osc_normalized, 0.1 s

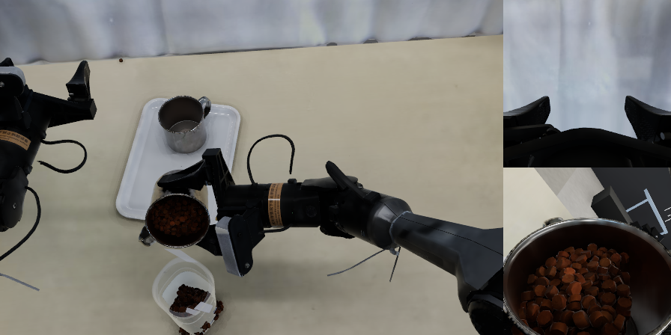R 285 80 200, 17 94 -29, 57 15 81, 79. L 463 247 290, 98 -11 -17, 11 99 0, 99. Camera 6 -3 820, 47 -3 -88, -7 -100 0

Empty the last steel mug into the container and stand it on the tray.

[-0.001, 0.001, 0.003, 0.000, 0.000, 0.000, 0.25, 0.000, 0.000, 0.000, 0.000, 0.000, 0.000, -0.99]
